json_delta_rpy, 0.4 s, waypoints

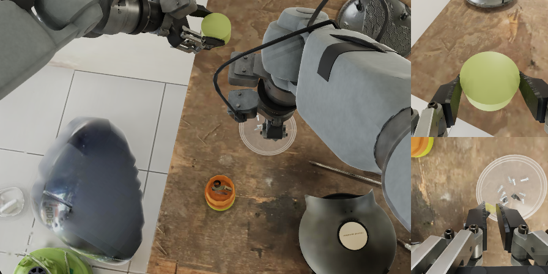R 529 -230 81, 1 -1 -100, 100 4 1, 15. L 708 -114 107, 31 -70 -64, -92 -40 0, 55. Camera 202 -161 960, 33 4 -94, 13 -99 0

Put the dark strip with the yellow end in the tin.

{"right": {"position": {"x": -99.1, "y": 71.7, "z": -1.4}, "rotation": {"roll": 0.7, "pitch": 0.3, "yaw": 22.4}, "grip": 0.09}, "left": {"grip": 0.43}}
